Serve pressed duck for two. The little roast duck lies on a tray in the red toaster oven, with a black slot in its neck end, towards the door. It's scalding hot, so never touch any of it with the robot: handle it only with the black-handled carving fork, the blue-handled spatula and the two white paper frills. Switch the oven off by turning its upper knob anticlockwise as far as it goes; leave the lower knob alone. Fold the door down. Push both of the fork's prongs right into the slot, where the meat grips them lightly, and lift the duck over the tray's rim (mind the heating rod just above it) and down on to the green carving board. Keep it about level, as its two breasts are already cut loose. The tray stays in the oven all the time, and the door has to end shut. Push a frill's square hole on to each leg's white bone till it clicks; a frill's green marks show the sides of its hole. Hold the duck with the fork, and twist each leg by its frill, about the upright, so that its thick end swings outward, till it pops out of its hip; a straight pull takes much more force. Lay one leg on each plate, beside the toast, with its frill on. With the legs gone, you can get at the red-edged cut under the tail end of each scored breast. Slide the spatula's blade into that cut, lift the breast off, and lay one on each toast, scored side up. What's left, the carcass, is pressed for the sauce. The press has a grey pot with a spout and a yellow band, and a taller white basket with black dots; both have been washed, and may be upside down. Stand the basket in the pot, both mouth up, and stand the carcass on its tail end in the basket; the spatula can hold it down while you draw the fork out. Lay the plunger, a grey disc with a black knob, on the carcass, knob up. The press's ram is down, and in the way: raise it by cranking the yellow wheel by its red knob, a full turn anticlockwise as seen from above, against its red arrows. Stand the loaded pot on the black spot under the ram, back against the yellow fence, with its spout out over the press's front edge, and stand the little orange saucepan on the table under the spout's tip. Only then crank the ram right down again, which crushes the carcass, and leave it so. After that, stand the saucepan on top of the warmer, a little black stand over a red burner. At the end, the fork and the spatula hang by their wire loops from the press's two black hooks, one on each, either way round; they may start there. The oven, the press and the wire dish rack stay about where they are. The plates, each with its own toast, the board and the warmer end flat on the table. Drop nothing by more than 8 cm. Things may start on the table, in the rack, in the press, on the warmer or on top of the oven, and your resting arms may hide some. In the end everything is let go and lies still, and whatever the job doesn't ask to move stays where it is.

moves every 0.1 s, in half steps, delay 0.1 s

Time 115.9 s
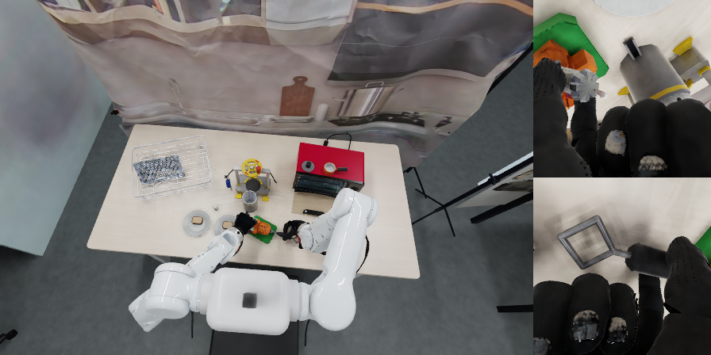C562 R524821337422557473477435428017e569696325 L484811345518598500533494594015e400762256

hold
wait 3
L500500500500512500490
L498500500500522500490
L496500502500530500490
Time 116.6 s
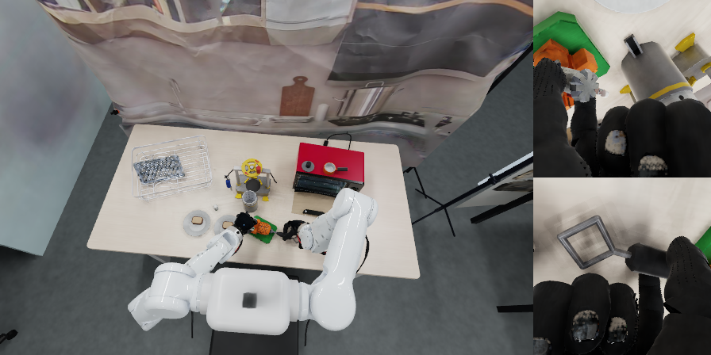C562 R524821337422557473477435428017e569696325 L484811345518598499538494592015e399761258

L496500502500532500490
L496500504500532500490
L496498504500532500490
L496498504500532502490
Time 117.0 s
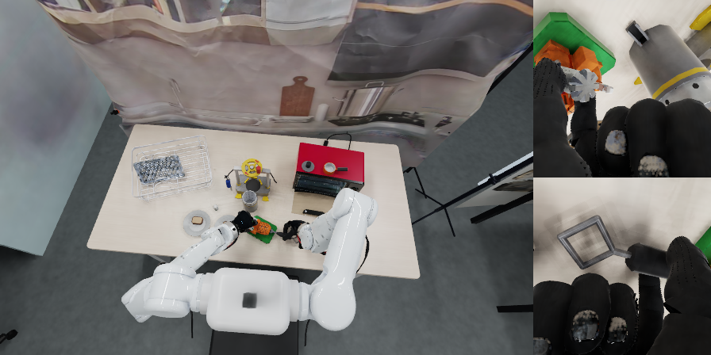C562 R524821337422557473478435428017e569696325 L484811345518598495558494582015e394758264

L498500504500530502490
L498500504500530500490
L498500502498532500490
L494498496498528500490
